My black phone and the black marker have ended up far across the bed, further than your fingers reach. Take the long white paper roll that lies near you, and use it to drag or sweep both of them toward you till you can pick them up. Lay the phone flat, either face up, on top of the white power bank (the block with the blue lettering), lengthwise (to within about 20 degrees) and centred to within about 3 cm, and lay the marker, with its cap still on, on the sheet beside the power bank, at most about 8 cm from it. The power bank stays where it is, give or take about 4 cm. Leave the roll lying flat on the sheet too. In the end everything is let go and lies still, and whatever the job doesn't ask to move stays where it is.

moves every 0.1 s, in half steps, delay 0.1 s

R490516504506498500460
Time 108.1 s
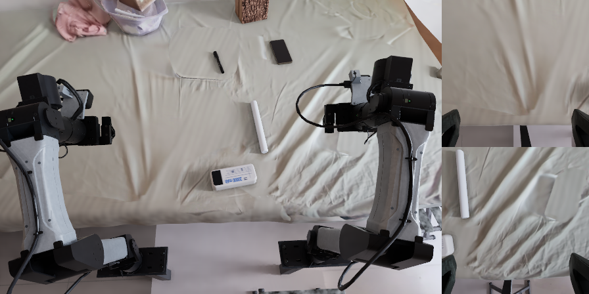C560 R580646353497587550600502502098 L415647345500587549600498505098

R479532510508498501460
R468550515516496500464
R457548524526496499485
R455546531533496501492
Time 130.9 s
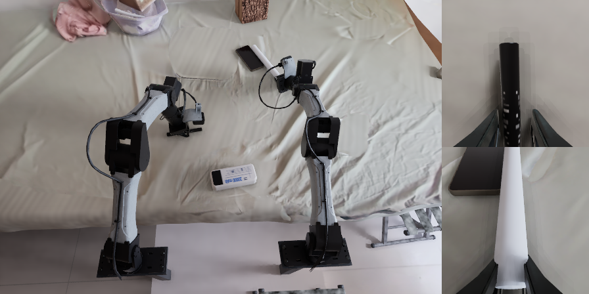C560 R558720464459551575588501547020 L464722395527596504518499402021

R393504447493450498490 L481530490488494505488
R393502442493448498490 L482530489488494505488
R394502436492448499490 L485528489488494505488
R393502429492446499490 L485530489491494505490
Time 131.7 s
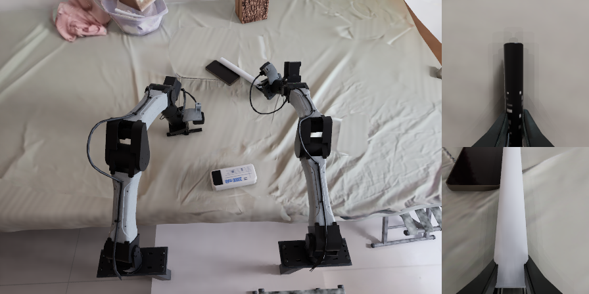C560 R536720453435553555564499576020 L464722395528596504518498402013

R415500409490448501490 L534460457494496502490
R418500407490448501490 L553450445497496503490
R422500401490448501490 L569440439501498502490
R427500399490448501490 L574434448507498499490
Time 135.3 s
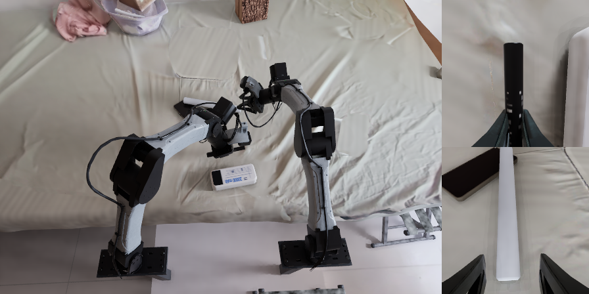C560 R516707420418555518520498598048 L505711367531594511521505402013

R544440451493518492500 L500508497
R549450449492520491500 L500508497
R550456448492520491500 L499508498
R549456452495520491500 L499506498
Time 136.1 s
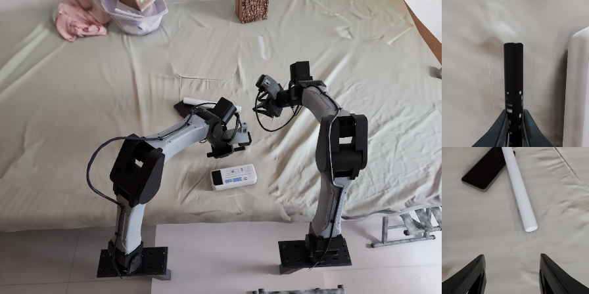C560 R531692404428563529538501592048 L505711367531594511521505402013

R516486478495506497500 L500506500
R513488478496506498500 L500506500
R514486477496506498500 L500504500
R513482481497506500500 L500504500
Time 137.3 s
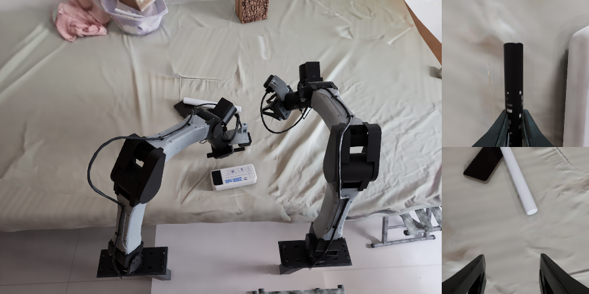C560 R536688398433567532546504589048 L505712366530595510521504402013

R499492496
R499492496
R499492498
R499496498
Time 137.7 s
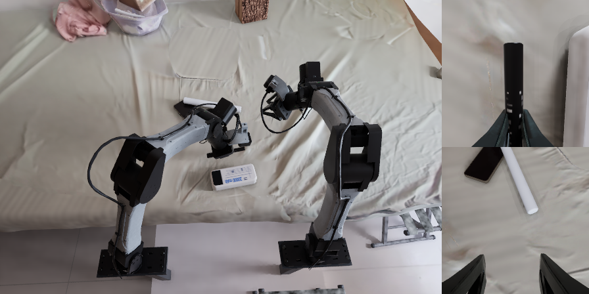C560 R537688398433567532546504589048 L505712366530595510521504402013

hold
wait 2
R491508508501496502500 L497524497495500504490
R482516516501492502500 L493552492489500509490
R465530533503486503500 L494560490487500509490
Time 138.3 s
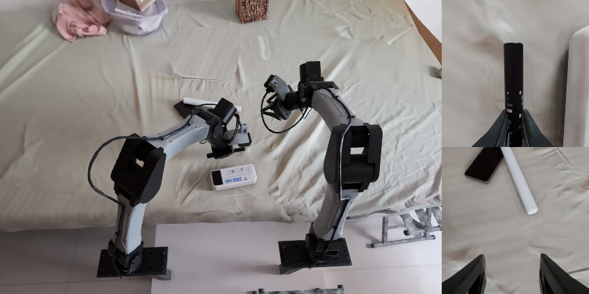C560 R537687398433567532546504589048 L505713366530595509521503402013

R448544550503482503500 L494556490488500508490
R438560560501478504500 L495532494494500505490
R427566556501474504500 L497520497497500503490
R425562555502472506500 L497516497
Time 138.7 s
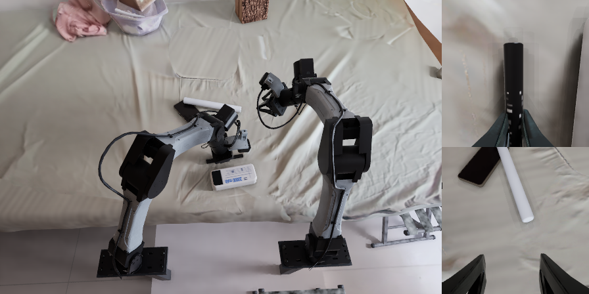C560 R532692405431567529542504591048 L504721365526597504521498402013

R427560553502472506500 L496518495497500503490
R431560549501472504500 L496520495
R436562540498474504500 L495524494494500505517
R440566529497476505500 L493526492494500505517
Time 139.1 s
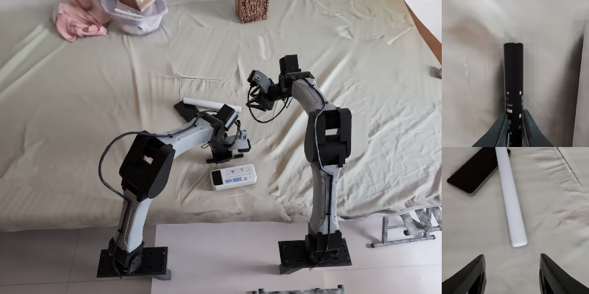C560 R523698415427565523532502595048 L504721365526597504520498402014

R451562517495480504500 L493526492494500505515
R457558508495482504500 L492528494495500507500
R466548503494484502500 L492508497500500503500
R470540499495486504500 L493494498503500500500
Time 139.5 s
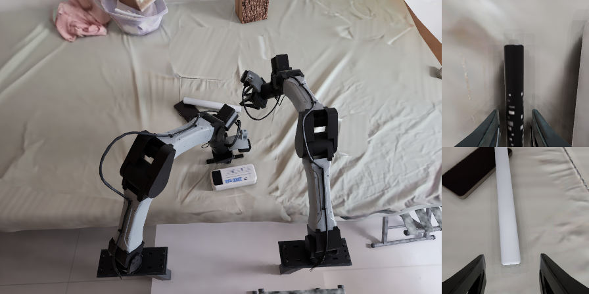C560 R518704420425564518525502597048 L504721365526596503520498402029

R475536495496488501500 L493482501504500499500
R476536491494490502500 L493474501506500498500
R475538493496490501500 L494468502507500496500
R475538493494490502500 L496462501509502495500
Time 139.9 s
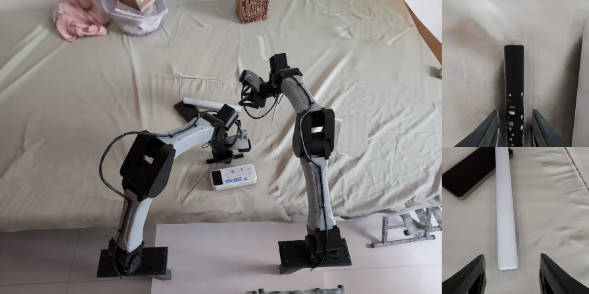C560 R517704421425564517523502597048 L504721365526596503520498402029

R476540494494490502500 L496456501510502496500
R478538493494492502500 L497452503512502495500
R478538493496492501500 L498452504510500494500
R478538493496492501500 L495454504510500494500
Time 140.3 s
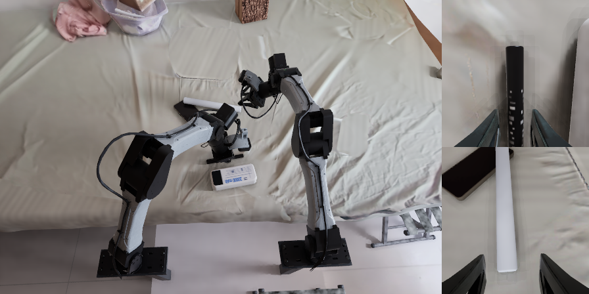C560 R517705421425564516522502597048 L505719365527596505520499402029

R478538493497492503500 L494462502509500495500
R481538493497492503500 L494466502507502496500
R481538493497492503500 L494472502506502498500
R481538493496492501500 L496472501506500498500
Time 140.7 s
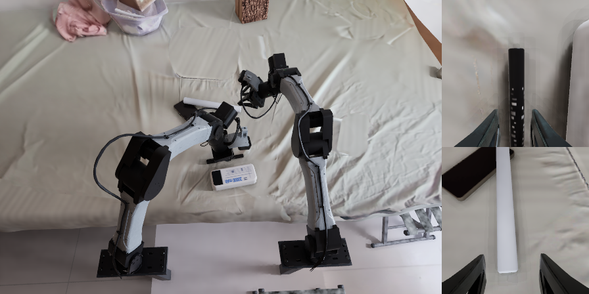C560 R516705421425564516522502598048 L505717365529596506520500402029

R481538493496492501500 L496472501506500498500
R483534493496494501500 L494472502506500498500
R489520494 L496476501
R495502497 L494486500
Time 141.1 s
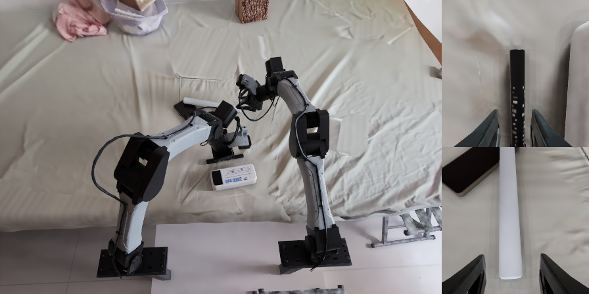C560 R514710420424564513519504598048 L505715366530595508520502402029

R500494500 L494498500
R501496502 L493506498
R501496502 L496506501
R501496502 L497504500
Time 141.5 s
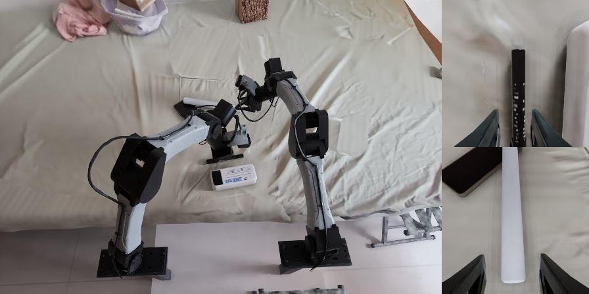C560 R514710420424563512519504598048 L504713366530595509520503402029

R501496502
R501496502
R501496502
hold
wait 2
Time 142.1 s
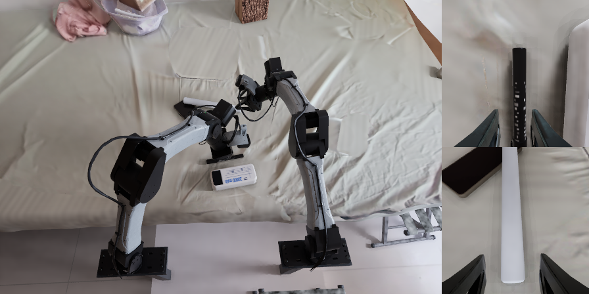C560 R514710420424563512519504598048 L504713366530595509520503402029

hold
R484506509507498502500
R466514516517496504500
R468534512513496502500
R476556503503496500500
R486564496493498498500
R498570494489500499500
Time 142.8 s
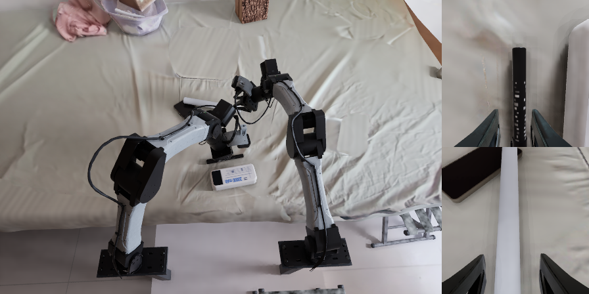C560 R510712421423562514516499599048 L504713366530595509520503402029

R500562494490500498500
R500546494493502498500
R500532497
R500528497496500498500
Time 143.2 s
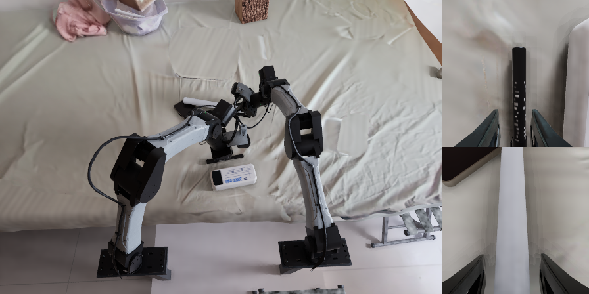C560 R510720420423563511516503599048 L504713366530595509520503402029

R499526496
R500526494
R500522494
R500520494
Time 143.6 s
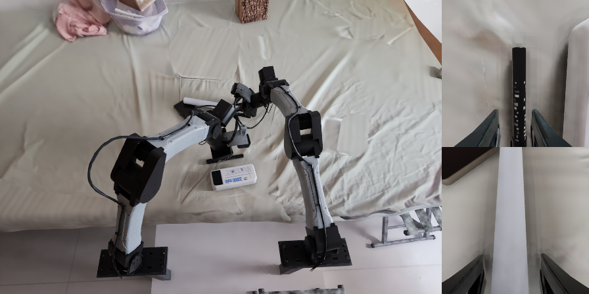C560 R510721421423563511516503599048 L504713366530595509520503402029

R500520494494502500460
R500522494494502500460
R500520494494502500472
R500520494496500498481
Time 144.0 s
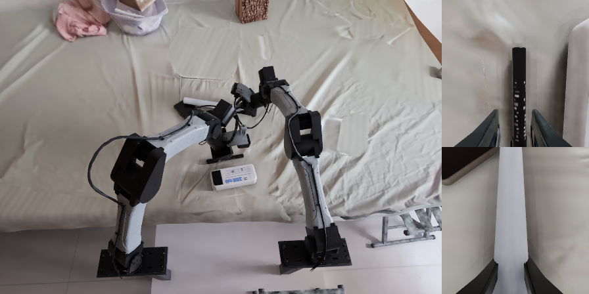C560 R510721421423563511516503599020 L504713366530595509520503402029

R502520493496500498481
R502520493496500498481
R506502498497510503490 L494492508500498500540
R508486501498520504490 L489482518500498500540
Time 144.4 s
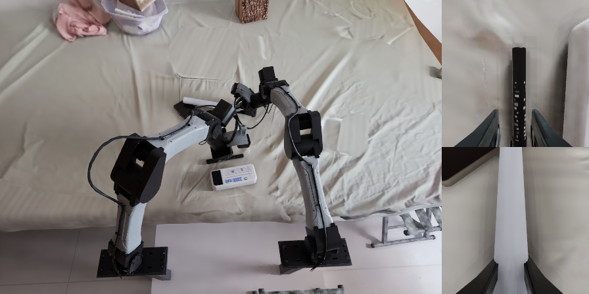C560 R509721421422561511516503599020 L504713366530595509520503402038

R516474510498530501490 L479474531500480497540
R524464519499538498490 L476468545502464493530
R532466533499544493490 L470470550502452490521
R538468544499548487490 L469468553502444490506
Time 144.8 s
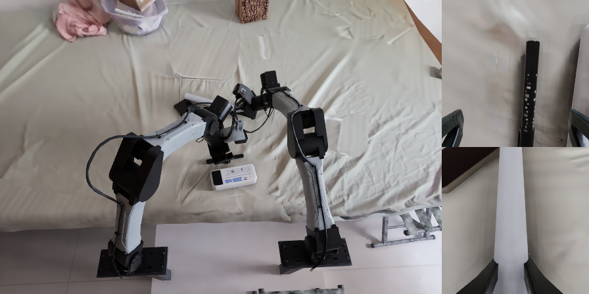C560 R510720420421558518526506596020 L501712369529595510529502404095

R539478548500548482490 L472464559505442488500
R542492548500550476490 L473460563509438486500
R538494541502540477490 L474456568512438484500
R536496532503530482490 L473454569514436485500
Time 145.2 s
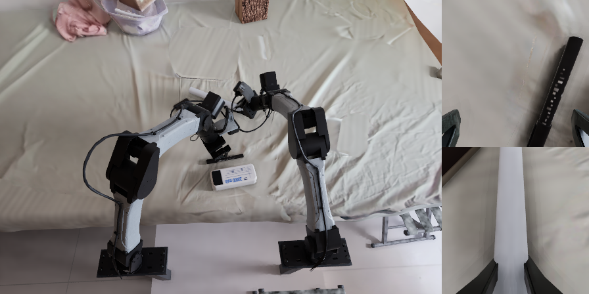C560 R511720423427562528541508591020 L495712374527595516553499415098

R535496525502522485529 L471454570515436484500
R530496519502516487529 L471452570517436486500
R527496513502514487524 L470452572518436484500
R526498512501512489500 L468452573519436486500
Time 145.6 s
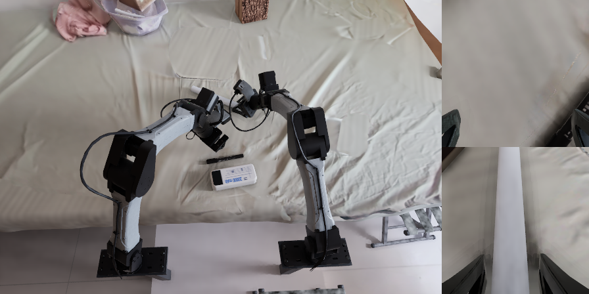C560 R512720425430564532546506588047 L490711381524594525575499434098

R525498510501512489500 L468452576521436487500
R524496509499512490500 L466452577521436487500
R519464510505510493500 L472454575522440489500
R516434512510508496500 L473462569521444490500
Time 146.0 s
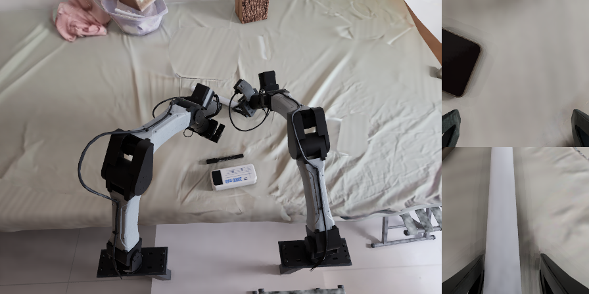C560 R513721426432565535549504587047 L485708388519592535590498457098

R513412512514506498500 L475474562516450491500
R517390501513506499500 L470482563515448492500
R520368493514504501500 L464488568516444494500
R528354483515506502500 L458492571517438495500
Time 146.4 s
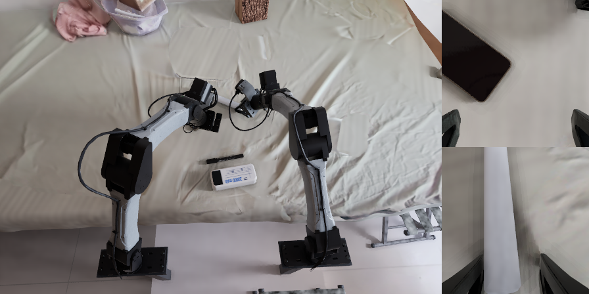C560 R516720424438570536553504585047 L482705395512589543598497478098

R536350477515508502500 L456494571517436495500
R543366467513512502500 L456492571517434495500
R547382462510512502500 L453492571519434497500
R548396458508512501500 L450496568517434498500
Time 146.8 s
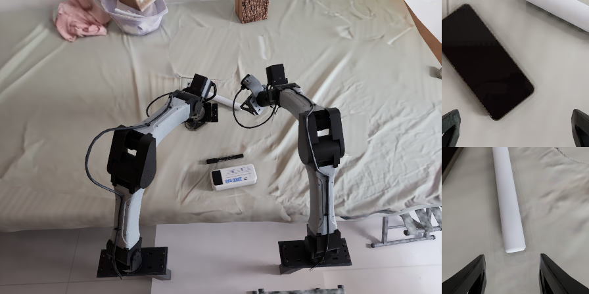C560 R522707418442572538558504581047 L477705403501587550600496505098

R548402458510512502500 L446502560516434500500
R531412475513506502500 L456504541511450501500
R527414479514506504500 L458506534510452502500
R525416483514506504500 L461506531508456503500
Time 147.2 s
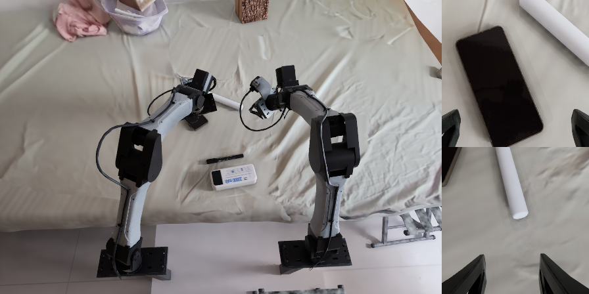C560 R530702410446575539563505577047 L473706410489584553595494530098

R526420478511506504500 L463504537511456504500
R519420491515504505500 L466506525508466503500
R514418495518502505500 L465508517505468506500
R512424495515500505500 L466508516505472506500
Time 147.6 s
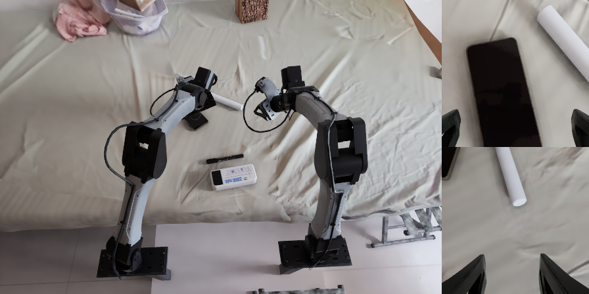C560 R534699405449576540567506574047 L470707414480582553589493544098

R512426495515500505500 L470506521507474505500
R511426498515500505500 L472510517505476506500
R509428498515500505500 L473508515505478506500
R507428499515500505500 L473508515505478506500
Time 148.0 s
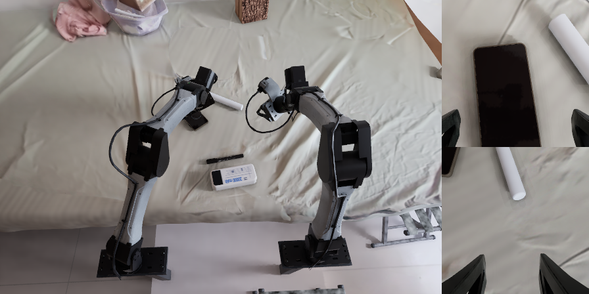C560 R536697403450577540568507573047 L469708416475582552585493552098

R506430498515500505500 L474508512505478506500
R507430499517500504500 L474506512505480506500
R504432502518500505500 L477506510505484506500
R501434507518498505500 L478504508504488505500
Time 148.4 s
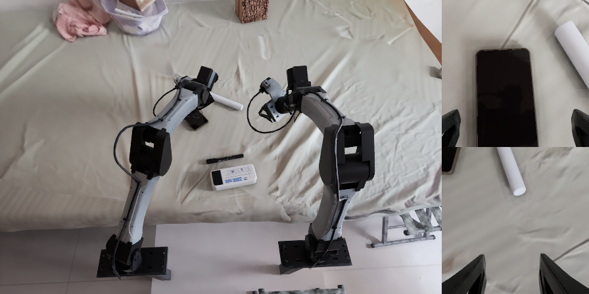C560 R537696401451578539569507572047 L468709417472581551582492557098

R499438511518498505500 L480502507504490505500
R498438513518498505500 L481500509504490505500
R499438514518498505500 L482500507504492505500
R498438513519498507500 L484500509504492505500
